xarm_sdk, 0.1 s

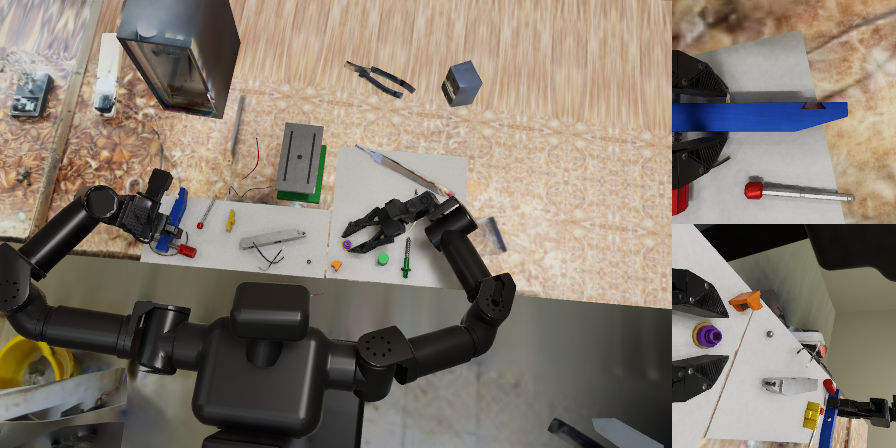R 336 -141 25, -44 79 -44, 87 49 0, 39. L 307 367 18, 9 0 -100, -18 -98 -2, 41. Camera -20 -146 1445, 28 3 -96, 13 -99 0
right.set_servo_cartesian([336.5, -141.1, 24.9, 179.5, -64.2, 119.5])
right.set_gripper_position(322)
left.set_servo_cartesian([307.1, 367.3, 18.0, -178.9, -4.8, -10.3])
left.set_gripper_position(336)

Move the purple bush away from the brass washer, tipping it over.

right.set_servo_cartesian([336.7, -141.1, 22.2, 179.4, -64.1, 119.5])
right.set_gripper_position(318)
left.set_servo_cartesian([307.1, 367.3, 18.0, -178.9, -4.9, -10.3])
left.set_gripper_position(345)
